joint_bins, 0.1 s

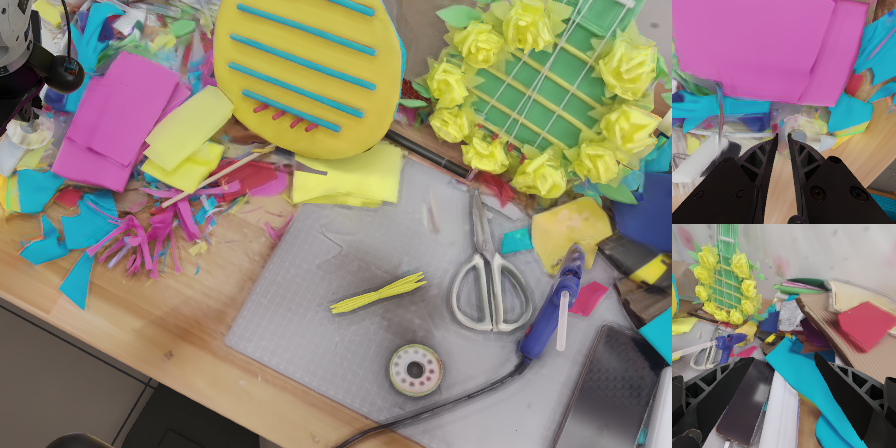R joints -119 -78 124 -134 -5 48 51, 358 -303 163, 77 21 -60, 28 -96 2, 82. L joints 147 35 -92 -90 -44 18 -30, 340 491 43, 2 19 -98, -96 -28 -7, 15. Camera 114 -21 811, 31 16 -94, 45 -89 0

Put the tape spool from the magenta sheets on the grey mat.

128 128 128 128 128 128 128 255 121 121 132 135 129 110 118 1
